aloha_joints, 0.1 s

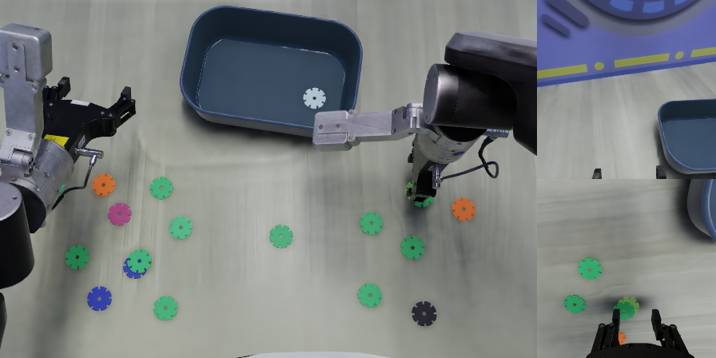R joints 105 39 -133 -99 53 45 34, 389 -192 50, 1 0 -100, 99 -10 1, 40. L joints 3 25 5 -126 -39 60 18, 462 216 156, 81 -14 -57, -17 -98 -1, 69. Camera 149 2 858, 28 0 -96, -1 -100 -1
[0.059, 0.440, 0.081, -2.196, -0.688, 1.054, 0.316, 1.00, 1.837, 0.678, -2.320, -1.728, 0.922, 0.792, 0.600, 0.58]

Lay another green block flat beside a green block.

[0.059, 0.440, 0.081, -2.196, -0.688, 1.054, 0.316, 1.00, 1.809, 0.715, -2.307, -1.751, 0.863, 0.795, 0.612, 0.57]
